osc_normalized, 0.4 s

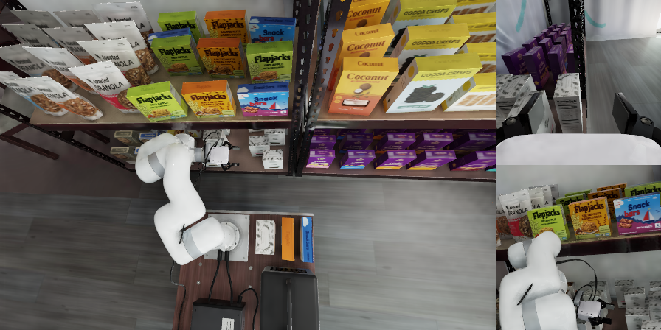R 419 -20 264, 3 -98 -19, -100 -2 -8, 84. Camera 0 -250 1346, 32 16 -93, 5 -99 -15

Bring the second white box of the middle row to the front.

[0.449, 0.097, -0.215, 0.025, 0.029, -0.078, -0.96]
